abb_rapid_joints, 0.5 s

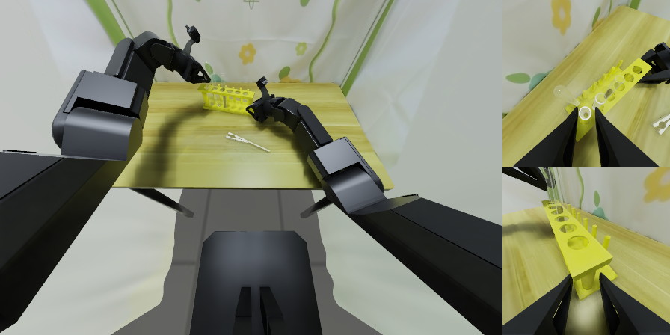R joints -40 5 27 -60 -23 28 29, 730 21 37, 61 69 -39, 75 -66 0, 41. L joints 63 -19 -19 36 38 -58 -58, 779 195 127, 42 -59 -69, -81 -58 0, 26. Torso joints 120. Base. Camera 217 26 426, 49 -1 -87, 0 -100 1
T_ROB_R: MoveAbsJ [-40.1,4.7,26.8,-59.8,-23.1,27.9,28.6], vmax, fine, tool0;
T_ROB_R: g_MoveTo 40.6;
T_ROB_L: MoveAbsJ [63.3,-19.1,-19.0,36.2,37.9,-58.2,-58.0], vmax, fine, tool0;
T_ROB_L: g_MoveTo 25.9;
Set_torso [119.9];
Set_base [0.0,0.0,0.0];

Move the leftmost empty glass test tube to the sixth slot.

T_ROB_R: MoveAbsJ [-40.3,4.7,26.8,-59.8,-23.1,28.1,28.1], vmax, fine, tool0;
T_ROB_R: g_MoveTo 25.2;
T_ROB_L: g_MoveTo 11.2;
